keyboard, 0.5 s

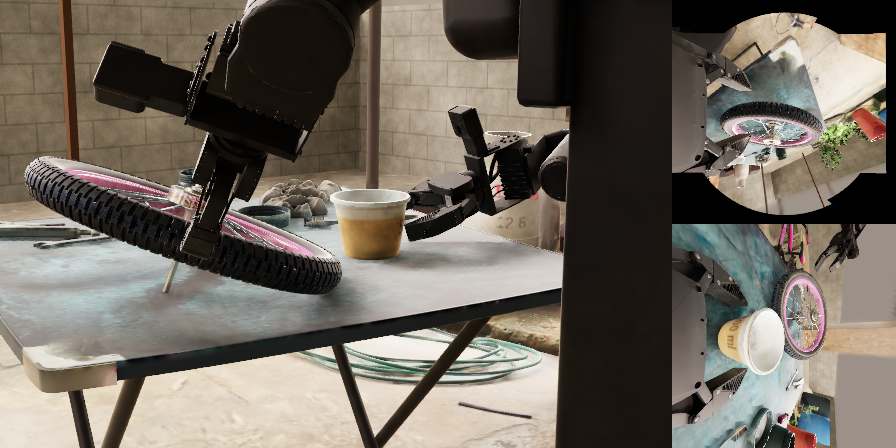R 60 260 1332, -87 32 -37, -40 -5 91, 108. L -129 156 893, -32 55 77, 21 -75 63, 85. Camera 296, 0 19 98, 100 0 0

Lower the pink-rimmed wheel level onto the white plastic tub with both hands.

R> d53 r60 w73 k5 e2 l6 x8 L> x1
